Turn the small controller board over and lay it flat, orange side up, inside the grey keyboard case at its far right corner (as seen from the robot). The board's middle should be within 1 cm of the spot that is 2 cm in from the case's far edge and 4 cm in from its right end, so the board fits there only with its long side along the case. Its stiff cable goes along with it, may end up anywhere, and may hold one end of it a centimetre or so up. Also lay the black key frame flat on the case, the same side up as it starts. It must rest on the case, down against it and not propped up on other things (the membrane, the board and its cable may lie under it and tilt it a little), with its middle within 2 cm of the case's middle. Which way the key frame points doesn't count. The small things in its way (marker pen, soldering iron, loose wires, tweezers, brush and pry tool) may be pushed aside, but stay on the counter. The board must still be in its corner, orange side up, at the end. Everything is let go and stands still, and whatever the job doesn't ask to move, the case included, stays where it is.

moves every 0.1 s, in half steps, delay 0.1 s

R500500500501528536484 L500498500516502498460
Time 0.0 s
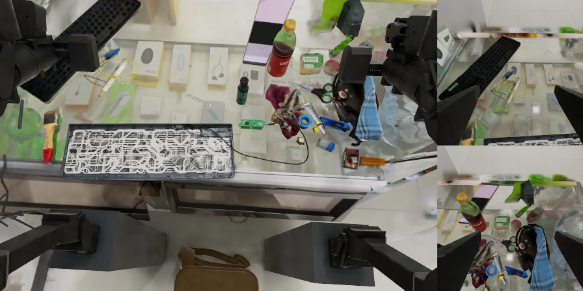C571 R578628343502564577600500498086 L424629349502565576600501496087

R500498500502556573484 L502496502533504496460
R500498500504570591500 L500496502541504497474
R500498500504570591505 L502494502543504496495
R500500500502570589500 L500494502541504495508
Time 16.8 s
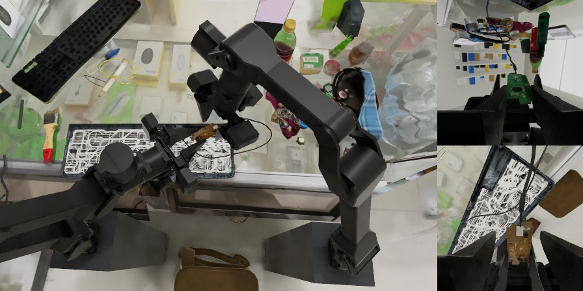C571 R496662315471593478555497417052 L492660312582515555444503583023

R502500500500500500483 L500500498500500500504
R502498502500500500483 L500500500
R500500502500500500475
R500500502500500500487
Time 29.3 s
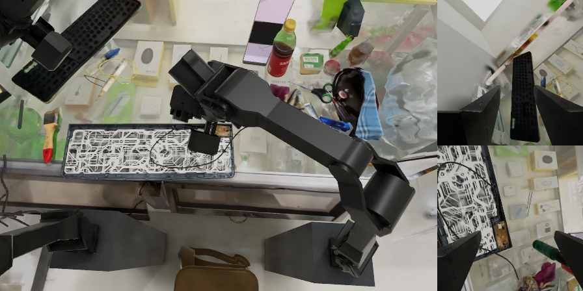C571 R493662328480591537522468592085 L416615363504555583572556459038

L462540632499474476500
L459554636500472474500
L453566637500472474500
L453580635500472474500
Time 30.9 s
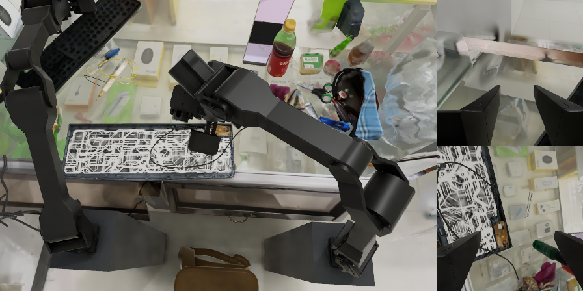C571 R493662328480591537522468592085 L385689433484558580598501519038

L495510503
hold
hold
hold
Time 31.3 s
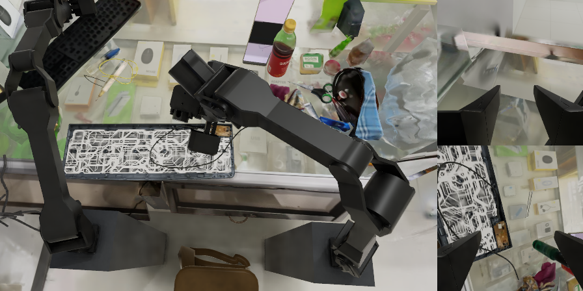C571 R493662327480591537522468592085 L385691434483558580598501520038

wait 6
L500502502
L500510500
L500508500
L500512500
L500510500
L500508500
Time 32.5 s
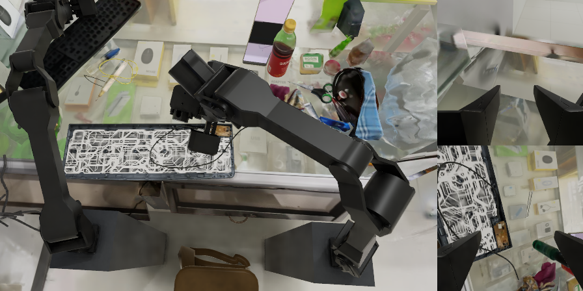C571 R493662327480591537522468592085 L385692434483557580598501520038

L498510498
L500510500
L500510500
L500508500
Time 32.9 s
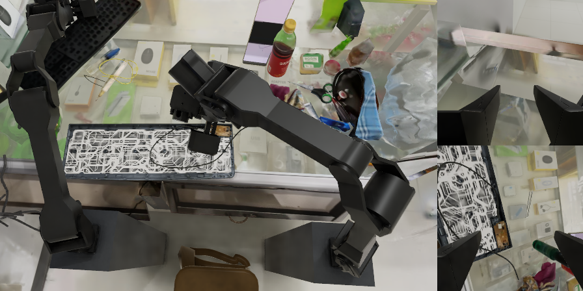C571 R493662327480591537522468592085 L385694434483557580598501520038

L500510498
L500510500
L500512500
L500510500
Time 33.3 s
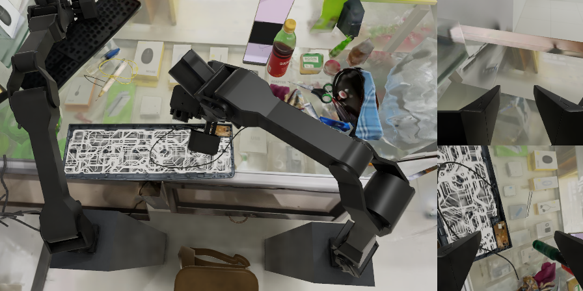C571 R493662327480591537522468592085 L385695434483557580598501520038

L500500500
L500500500
hold
hold
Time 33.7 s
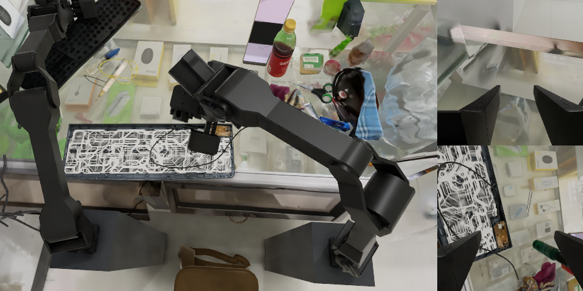C571 R493662327480591537522468592085 L384695434483557580598501520038

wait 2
L512500498
L523500493
L531500492500504500500
L531498494
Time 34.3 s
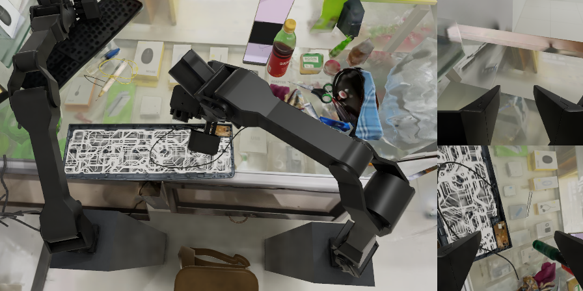C571 R493662327480591537522468592085 L387695433484557580598501519038

L529500492498502500500
L531498492496502499500
L531498492
L529498492498502500500
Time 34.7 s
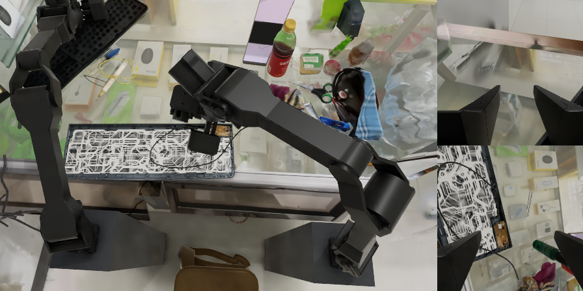C571 R493662327480591537522468592085 L393694432485558580598501517038

L528500490496504499500
L528502490494508499500
L530500490494508499500
L532502490494508499500
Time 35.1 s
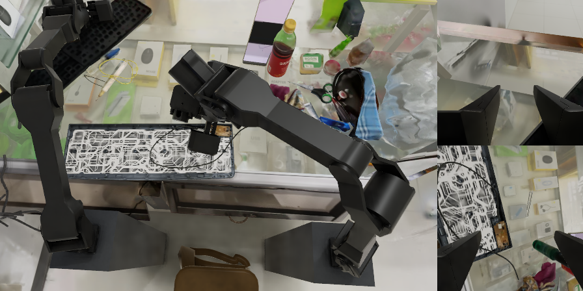C571 R493662327480591537522468592085 L398694430488560579599501515038

L532502488494508499500
L530504488492508499500
L528502488492508499500
L519502493496506499500
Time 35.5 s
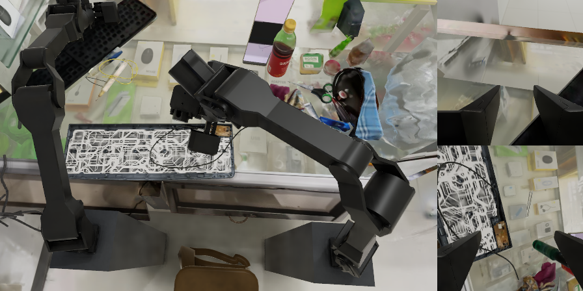C571 R493662327480591537522468592085 L404693428492564577600500510038

L519504493496506499500
L524506487494506501500
L528506484492508501500
L528504486492508501500
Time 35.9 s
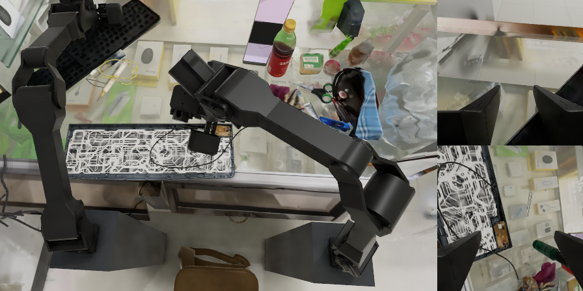C571 R493662327480591537522468592085 L408693426496566575600500505038

L528506484490508499500
L530506484492508499500
L530506486492508499500
L526506485492508501500
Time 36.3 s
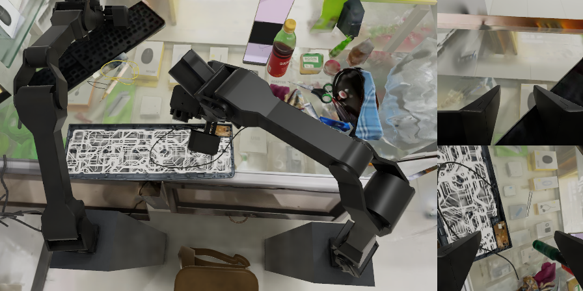C571 R493662327480591537522468592085 L414693424500569572600500500038

L528504484492508501500
L529506480492508501500
L527506479492508501500
L527506481492508501500
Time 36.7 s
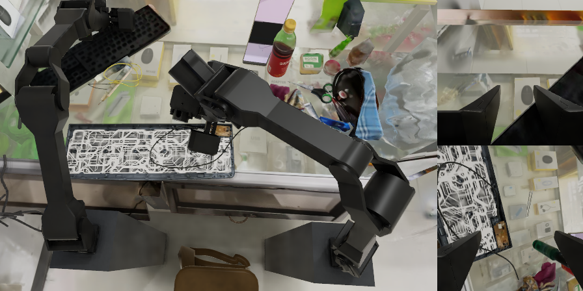C571 R493662327480591537522468592085 L420693420504573568600500494038

L529506482490508501500
L524508483490506501500
L523506483492506501500
L525506481492508501500
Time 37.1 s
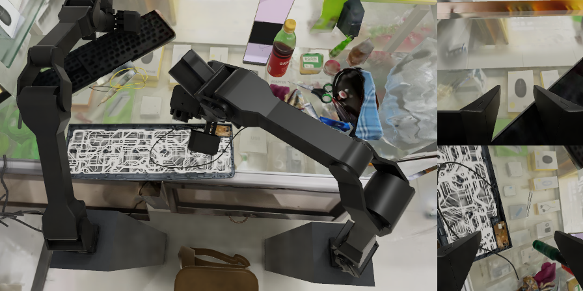C571 R493662327480591537522468592085 L424693417506576564600500490038

L525508477492508501500
L527506477492508501500
L525506477492508501500
L525506479492508503500
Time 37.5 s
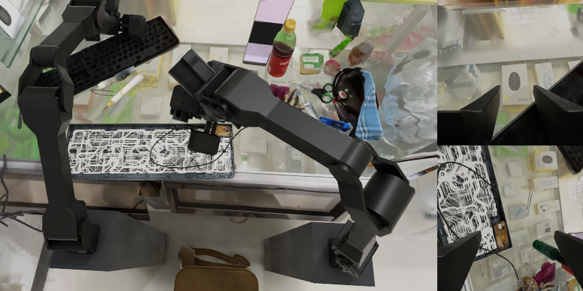C571 R493662327480591537522468592085 L429694413509580560599500485038

L523506481492508501500
L525504479494508501500
L523504479494508501500
L523504477492508503500
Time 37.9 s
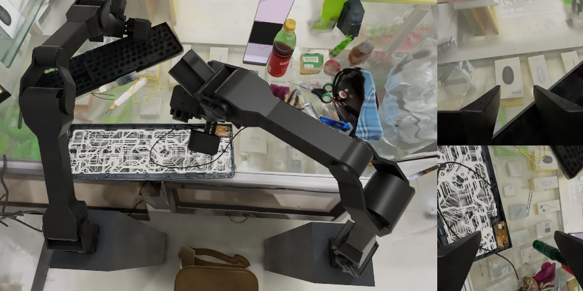C571 R493662327480591537522468592085 L434694410511582556598500480038

L523504477492506503500
L524504475492506501500
L522506475494508501500
L521506477494508501500
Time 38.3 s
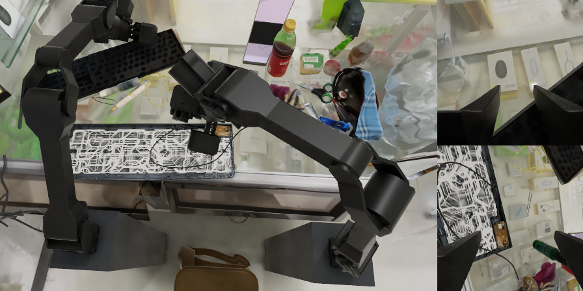C571 R493662327480591537522468592085 L438694406513585552597500476038

L514504486496504501500
L502470500496508501500
L496434512498516502500
L465416493500528500483
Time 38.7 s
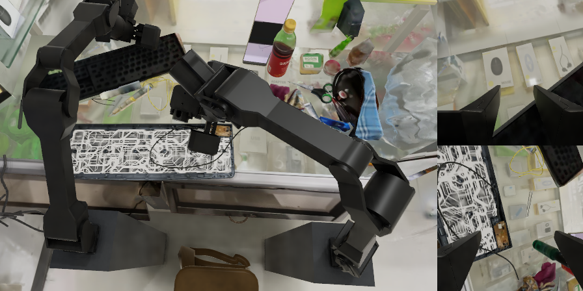C571 R493662327480591537522468592085 L440691404515586548595500470038

L438426467502536500483
L424434451500540500495
L426434452500540500507
L459456472513564520500
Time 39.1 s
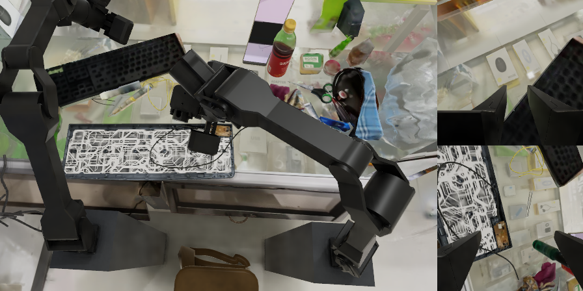C571 R493662327480591537522468592085 L426674397529586542583499445018

L487486490529588540500
L504500501537600551500
L500504500535600551500
L500500500522560531500
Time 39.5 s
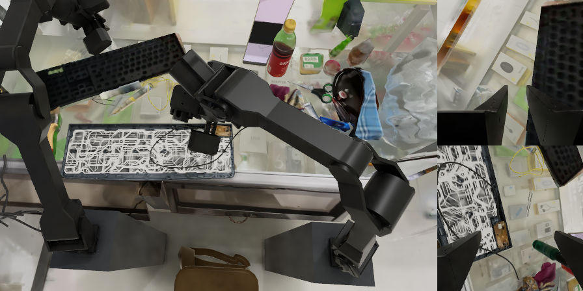C571 R493662327480591537522468592085 L425672396531586541538529412021

L500500500507520511500
hold
hold
hold
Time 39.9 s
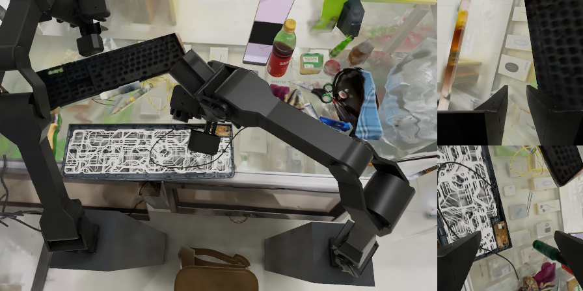C571 R493662327480591537522468592085 L424672396530586541519537409021

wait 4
L467510489495496503500
L386534460483486510500
L298558410466474516500
L255568360451468516500
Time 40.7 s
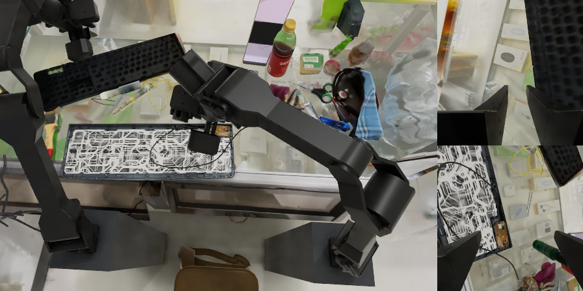C571 R493662327480591537522468592085 L410676390525590535523530407021

L271562326446470509500
L323542331453478502500
L397524381470488498500
L463508449488494498500
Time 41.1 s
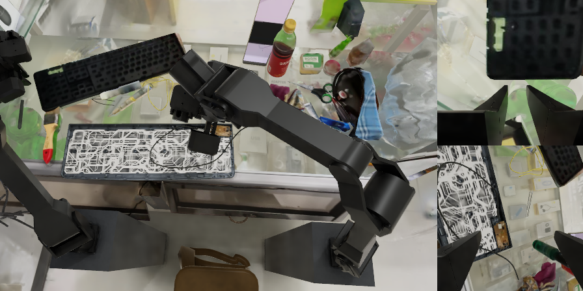C571 R493662327480591537522468592085 L367687355516599506539499408021

L497500492
L504498503
hold
hold
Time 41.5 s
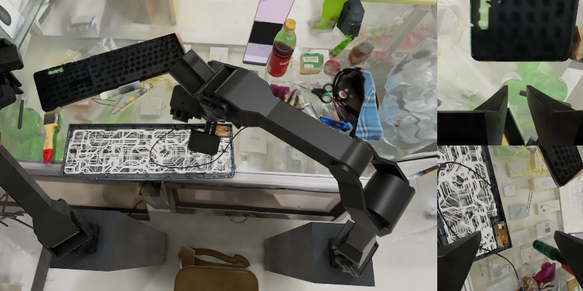C571 R493662327480591537522468592085 L367687355516599505540498408021

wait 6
R495500505502502502500
R485506524503510508500
R467512548504518517500
R454518572506530527500
R444522589509536536500
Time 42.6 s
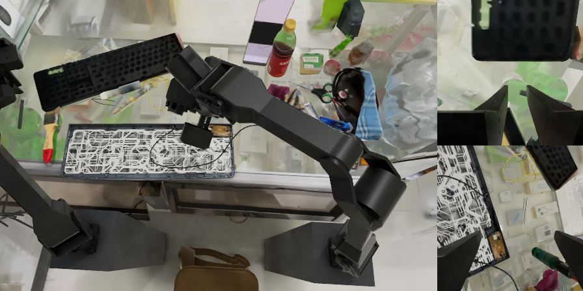C571 R487664336475587542535468588085 L367687355516599505540498408021

R440526603510540542500
R440528613510542546500
R444532618509544552500
R452532619509544554500
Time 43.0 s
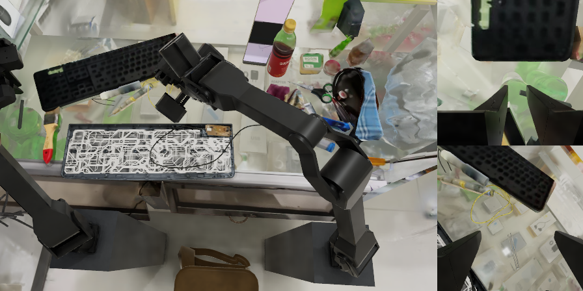C571 R475672357465575556567479571085 L367687355516599505540498408021

R460532614509542556500
R470530603507538555500
R481528592507532551500
R489524579506526545500
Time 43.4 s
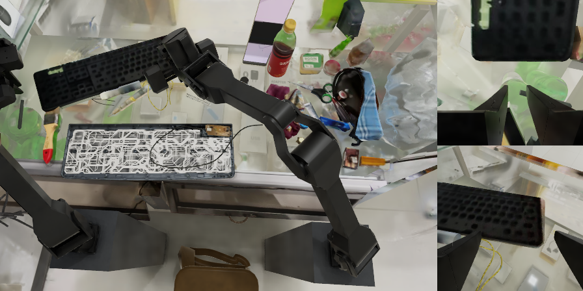C571 R469678376458559569586502551085 L367687355516599505540498408021

R494520562505522539500
R498516546504516531500
R498508526504508519500
R501502510501504506500
